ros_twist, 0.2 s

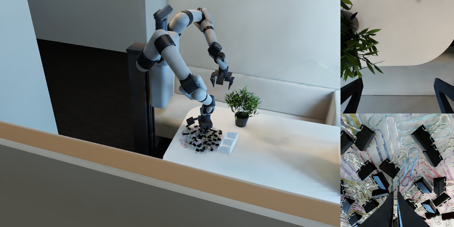R 303 -22 20, 0 -1 -100, -47 88 -1, 4. L 341 192 224, -2 2 -100, -100 -3 2, 89. Base. Camera 642 -1595 1248, -27 78 -56, 94 33 0

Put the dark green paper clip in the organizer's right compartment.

right_twist: {linear: {x: -0.001, y: -0.002, z: -0.010}, angular: {x: 0.00, y: 0.00, z: 0.00}}
right_gripper: {position: 0.005}
left_twist: {linear: {x: 0.000, y: 0.000, z: 0.000}, angular: {x: 0.00, y: 0.00, z: 0.00}}
left_gripper: {position: 0.089}
cmd_vel: {linear: {x: 0.000, y: 0.000}, angular: {z: 0.00}}
